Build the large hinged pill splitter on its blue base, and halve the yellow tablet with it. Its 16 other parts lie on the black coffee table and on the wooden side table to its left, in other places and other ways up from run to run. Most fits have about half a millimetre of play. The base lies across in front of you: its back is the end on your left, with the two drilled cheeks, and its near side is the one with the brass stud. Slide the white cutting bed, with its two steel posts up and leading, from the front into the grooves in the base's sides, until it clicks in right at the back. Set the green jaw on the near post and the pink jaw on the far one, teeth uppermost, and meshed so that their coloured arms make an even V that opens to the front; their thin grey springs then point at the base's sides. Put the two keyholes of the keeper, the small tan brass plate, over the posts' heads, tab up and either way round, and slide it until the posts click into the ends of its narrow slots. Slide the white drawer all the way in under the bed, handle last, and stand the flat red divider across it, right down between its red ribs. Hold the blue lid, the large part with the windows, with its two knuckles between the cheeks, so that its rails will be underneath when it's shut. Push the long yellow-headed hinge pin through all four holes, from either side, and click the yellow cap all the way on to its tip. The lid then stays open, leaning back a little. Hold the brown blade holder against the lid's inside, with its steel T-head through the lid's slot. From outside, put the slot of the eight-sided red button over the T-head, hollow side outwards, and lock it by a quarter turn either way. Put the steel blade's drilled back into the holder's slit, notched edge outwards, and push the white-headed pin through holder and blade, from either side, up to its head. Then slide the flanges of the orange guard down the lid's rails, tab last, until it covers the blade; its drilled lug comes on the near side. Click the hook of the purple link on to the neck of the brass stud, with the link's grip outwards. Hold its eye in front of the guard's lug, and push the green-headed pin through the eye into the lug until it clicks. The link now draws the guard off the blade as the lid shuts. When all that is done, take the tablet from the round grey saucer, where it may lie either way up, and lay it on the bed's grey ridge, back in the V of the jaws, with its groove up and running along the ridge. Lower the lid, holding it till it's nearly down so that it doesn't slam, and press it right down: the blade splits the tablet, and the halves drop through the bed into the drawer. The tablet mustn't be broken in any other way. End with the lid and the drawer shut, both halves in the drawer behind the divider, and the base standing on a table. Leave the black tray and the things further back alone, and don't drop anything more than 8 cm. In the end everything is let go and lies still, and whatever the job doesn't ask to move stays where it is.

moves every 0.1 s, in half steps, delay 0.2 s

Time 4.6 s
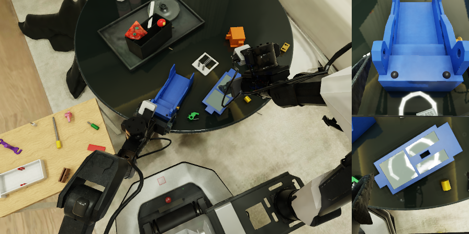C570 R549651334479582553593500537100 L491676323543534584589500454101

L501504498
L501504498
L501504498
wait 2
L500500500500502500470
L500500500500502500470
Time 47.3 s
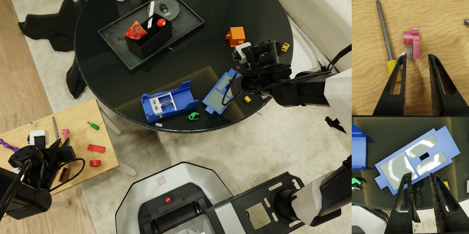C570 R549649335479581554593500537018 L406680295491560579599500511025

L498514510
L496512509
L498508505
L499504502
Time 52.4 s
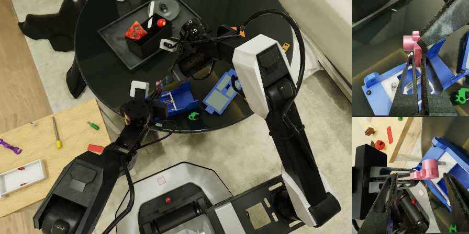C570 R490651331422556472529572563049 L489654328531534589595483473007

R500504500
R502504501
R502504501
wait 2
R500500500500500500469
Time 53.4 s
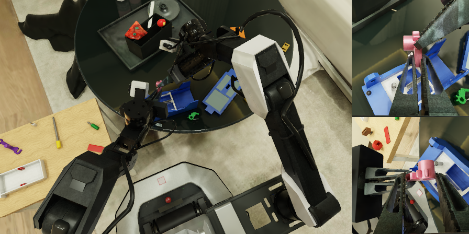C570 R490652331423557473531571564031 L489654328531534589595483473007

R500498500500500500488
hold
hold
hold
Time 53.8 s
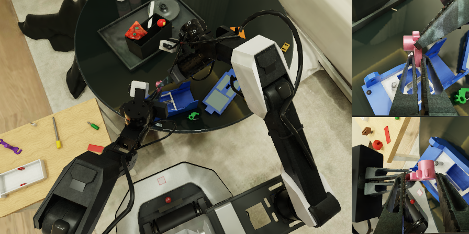C570 R490652331423557473530571563031 L489654328531534589595483473007

hold
L500498500500500500514
L500498500500500500508
hold
hold
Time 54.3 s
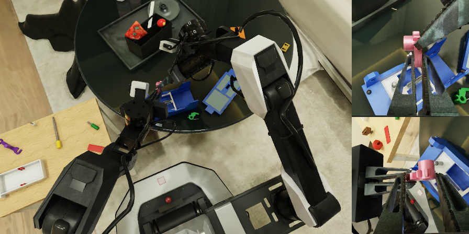C570 R490652331423557472530571563031 L489654328531534589595483473013

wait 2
L496494485
L492488474
L491486470
L495486482
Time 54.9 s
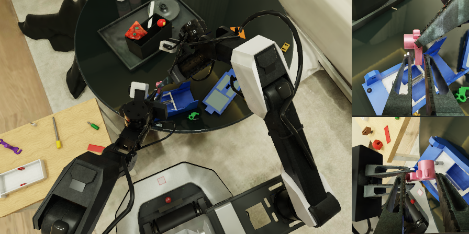C570 R490652331423557472530571563031 L489654327531534589595483473015

L496490485
L497496483
L497494483
L496492485
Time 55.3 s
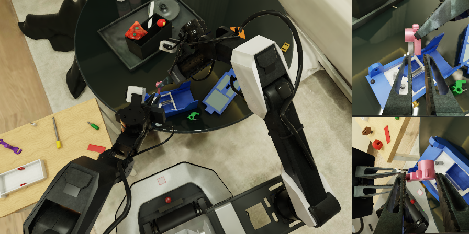C570 R490652331423557472530571563031 L488652323531534589595483473015

L496492485
L496492485
L498494490
L500496496
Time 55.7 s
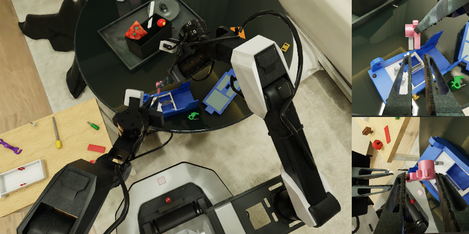C570 R490652331423557472530571563031 L487651320531534589595483473015

hold
hold
hold
R495500496515492496490 L469494495506500507500
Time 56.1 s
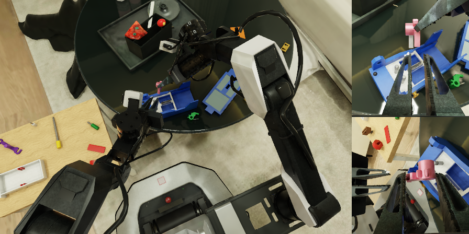C570 R490652331423557472530571563031 L486651319531534589595483473015

R492500494528486491490 L440492493510500513500
R485504489544474485490 L394486477511496516500
R483508488557464479490 L369480464512494516500
R484510486559460476490 L364478442508492508500
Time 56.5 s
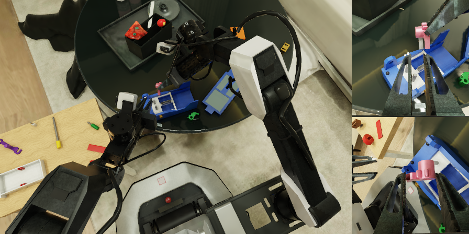C570 R489654330430567477527555579031 L476649317529531591596492472015

R486510487557458475490 L370482427503490497500
R489512491555456474490 L385492410494488484500
R491516491552454473490 L394498398487488475500
R494514493551454470490 L405510388478484466500
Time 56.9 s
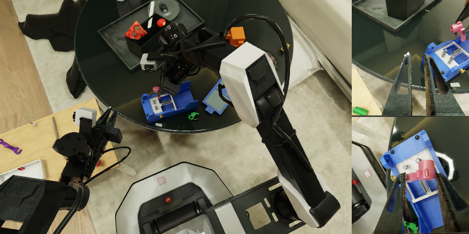C570 R488657329450586491506513599031 L451645304524528593597491478015

R493512495549452469490 L409520385471480461500
R496510494546450466490 L406530392471474467500
R495508496544450465490 L394532403472468474500
R495510496540452463490 L381536428474466495500
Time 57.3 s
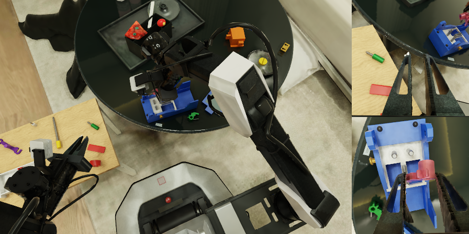C570 R488659329471595512469479593031 L433648282520538590593465494015

R495510498539452461490 L367538445475466513500
R495508498537450457490 L361536463466470527500
R493508495535450456490 L360536471460472535500
R491506496536452454490 L374498483455476533500
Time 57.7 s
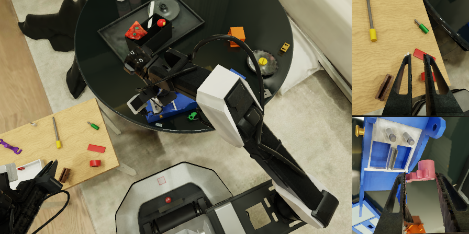C570 R488660330489594531436470570031 L412656270502555584593469518015

R489504495534454452490 L386478485446478528500
R486510492531456450490 L442438503461482513500
R487512490529456449490 L494420515479484497500
R491524491516474468490 L513446515493494495500
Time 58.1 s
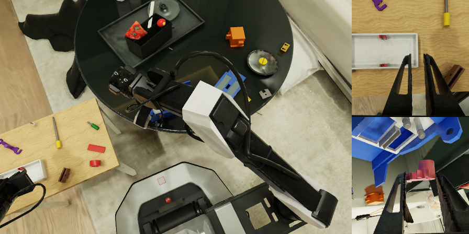C570 R487660330506584553408484536030 L389658265476578558592499539015

R497532492506490487490 L506478511
R501522498502496495490
R506510501 L501506498
L501506498
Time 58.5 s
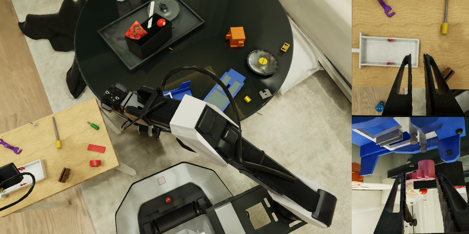C570 R485663328511576563402499519030 L390648267474581553590500544015

L501506498
hold
hold
hold
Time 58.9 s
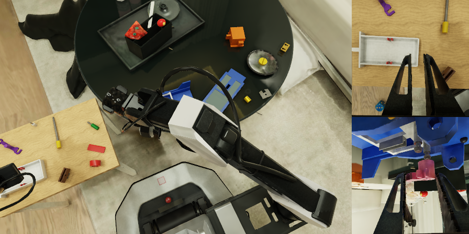C570 R485665328512576563402500518030 L390648267474581552590500544015

hold
hold
R499500502499502502490
R497500501501502503490
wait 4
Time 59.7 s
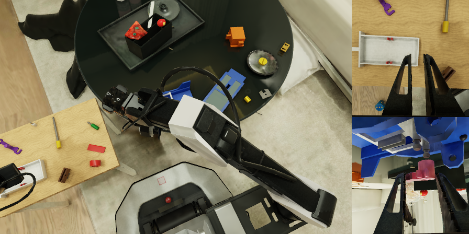C570 R485664328512576564402500518030 L390649267474581552590500544015

R502506501497502501490
R504510502496502500490
R501510503
R502514501
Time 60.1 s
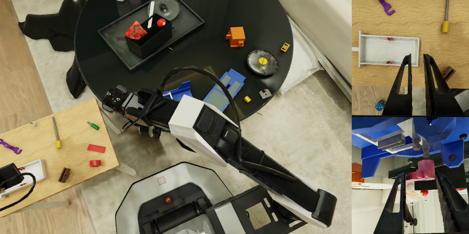C570 R485664328512576564402499519030 L390649267474581552590500544015

R500514500
R500512500
R500508500
R503508499
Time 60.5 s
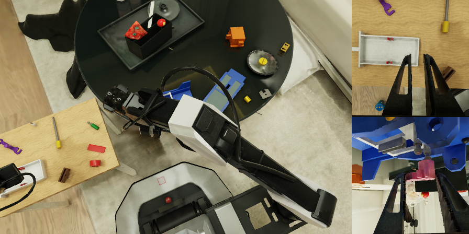C570 R485666329512576563402499520030 L390649267474581552590500544015

R503508499
R503508499
R503508499
R503508499
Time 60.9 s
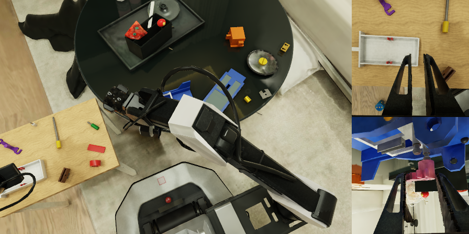C570 R485666329512576563402499520030 L390649267474581552590500544015

R501508498
R501506498
R501506498
R502502501
R502500501
R503506497
R502510495499500497490
R502512495
R499510493
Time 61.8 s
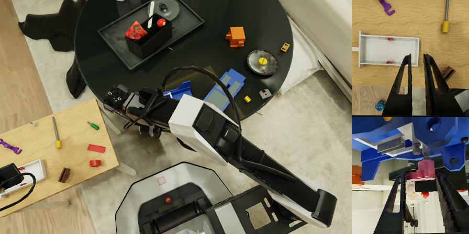C570 R485666329511577563402498520030 L390649267474581552590500544015

R498508490
R498506490
R500504491
R502504495
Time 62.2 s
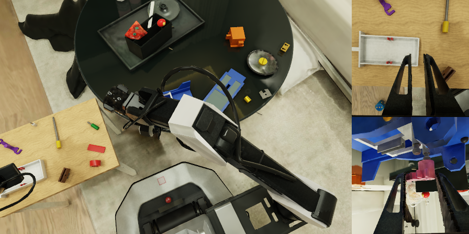C570 R485666329512577563402498521030 L390649267474581552590500544015

R505506498
R503508499
R501510498
R498508495
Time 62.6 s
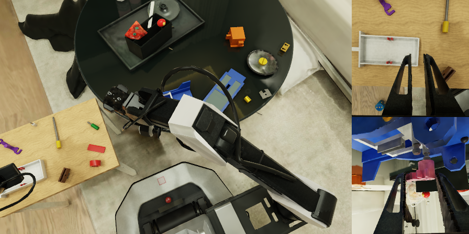C570 R485666329512577563402498521030 L390649267474581552590500544015

R497508492
R498508495
R502510501
R502510501
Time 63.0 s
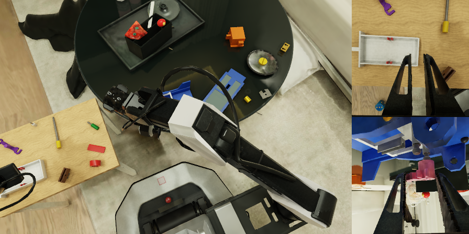C570 R485666329512577563402498521030 L390649267474581552590500544015

R502510496
R500510496
R500510496
R500510496
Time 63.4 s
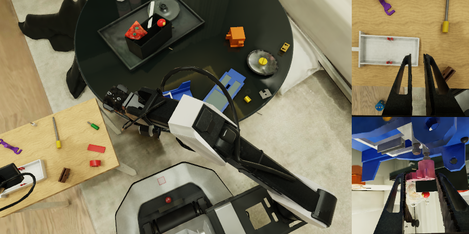C570 R485666329512577563402498521030 L390649267474581552590500544015

R500510496
R500510496
R502510496
R501498498
R501486503501500498490
R498486499501498498490
R495488496
R495488498
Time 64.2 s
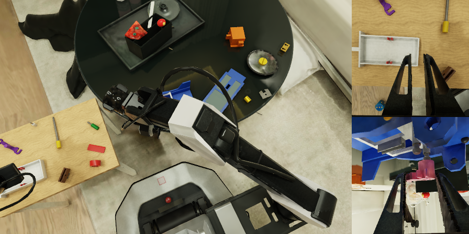C570 R485666329513577563402499520030 L390649267474581552590500544015

R495488498
R496488500
R496488500
R496488500
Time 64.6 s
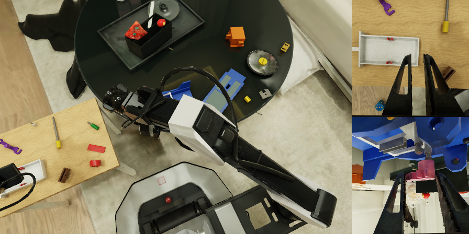C570 R485665329513577562402501520030 L390649267474581552590500544015

R496488500
R496490500
R497492501
R498494499
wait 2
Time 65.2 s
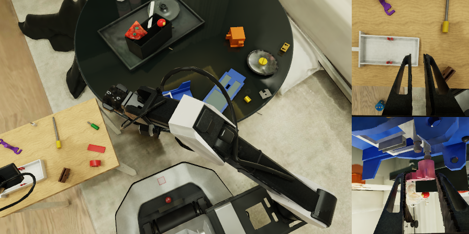C570 R485665329513577563402500520030 L390649267474581552590500544015

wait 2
L509502528505512498500
L521502557510522498500
L537504595519536497500
L555504618526548496500
L566508623529554498500
L574510620529554498500
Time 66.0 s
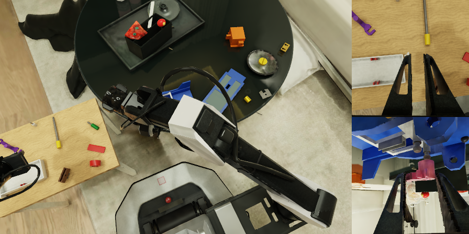C570 R485665329513577563402500520030 L395649280488576563596494526015

L584512612531556499500
L593512607533558499500
L603514594535560500500
L609516585537560501500
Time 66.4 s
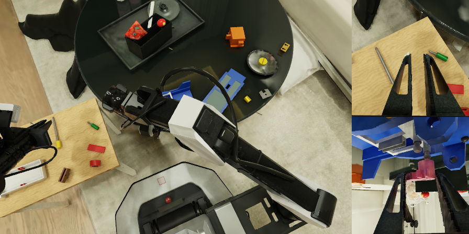C570 R485665329513577563402500520030 L410650303518560578598492484015

L616522569539562502500
L620526555540562503500
L622530535543562502500
L623532519543562502500
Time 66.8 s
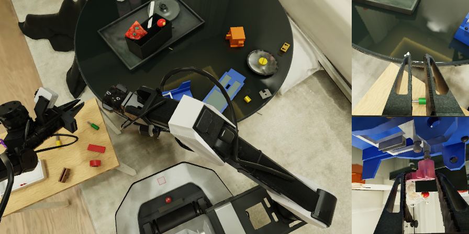C570 R485665329513577563402500520030 L432653319552539576582503442015

L620540501543560502500
L619542489546560501500
L593538482535548500500
L568534480526536501500
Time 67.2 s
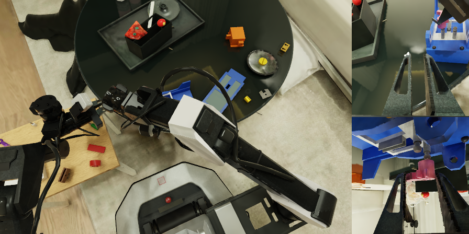C570 R485665329513577563402500520030 L456658321582518555550526417015

L535514489515518500500
L511500500506504501500
L501494503
L501494503
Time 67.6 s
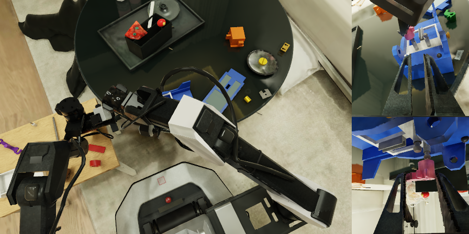C570 R485665329513577563402500520030 L468665318592512539532538413015

L501494503
L502494501
L500496500
L500496500
L500496500
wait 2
